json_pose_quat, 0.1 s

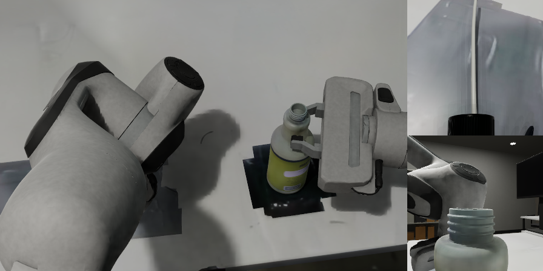R 634 -244 156, 32 95 1, 95 -32 0, 42. L 674 83 35, -3 57 -82, 96 24 13, 44. Camera 162 -42 856, 57 -6 -82, -16 -99 -4
{"right": {"position": [0.634, -0.244, 0.156], "rotation": [0.412, -0.572, -0.411, -0.578], "gripper": 0.042}, "left": {"position": [0.674, 0.083, 0.035], "rotation": [0.191, -0.571, -0.765, -0.227], "gripper": 0.044}}

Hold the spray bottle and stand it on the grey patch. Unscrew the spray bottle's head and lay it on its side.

{"right": {"gripper": 0.032}, "left": {"position": [0.672, 0.075, 0.051], "rotation": [0.191, -0.570, -0.768, -0.220], "gripper": 0.046}}
